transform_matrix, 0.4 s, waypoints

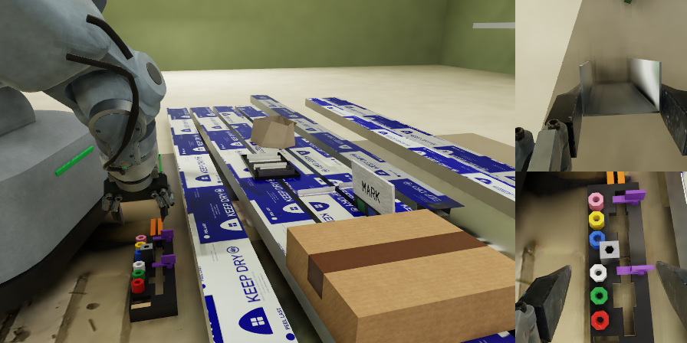R 185 -108 138, -13 54 -83, 97 23 0, 64. L -154 606 97, 22 15 -96, 56 -83 0, 50. Camera 379 -722 448, 1 94 -34, 100 -1 0
right matrix: -0.186 0.974 -0.128 0.185 0.809 0.226 0.542 -0.108 0.557 -0.003 -0.830 0.138; gripper: 0.064
left matrix: 0.799 0.562 0.216 -0.154 0.542 -0.827 0.149 0.606 0.262 -0.002 -0.965 0.097; gripper: 0.050

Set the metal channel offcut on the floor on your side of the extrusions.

right matrix: -0.186 0.974 -0.128 0.185 0.810 0.226 0.541 -0.108 0.556 -0.003 -0.831 0.138; gripper: 0.062
left matrix: 0.801 0.562 0.208 -0.156 0.542 -0.827 0.148 0.606 0.255 -0.006 -0.967 0.097; gripper: 0.072
